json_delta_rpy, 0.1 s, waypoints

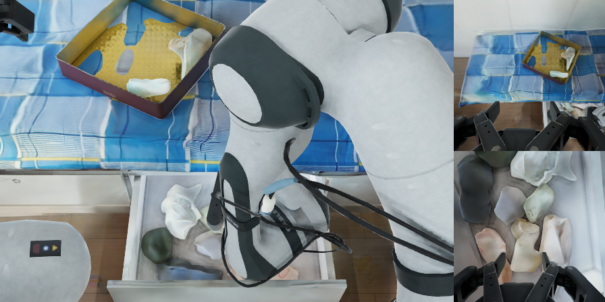R 291 -63 -169, 13 -1 -99, 97 -20 13, 68. L 347 338 344, 48 0 -88, 0 -100 0, 89. Camera -199 -3 851, 57 1 -82, 2 -100 0

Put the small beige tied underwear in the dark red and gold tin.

{"right": {"position": {"x": 1.0, "y": -2.0, "z": -26.3}, "rotation": {"roll": 0.2, "pitch": -0.1, "yaw": -0.1}, "grip": 0.77}}
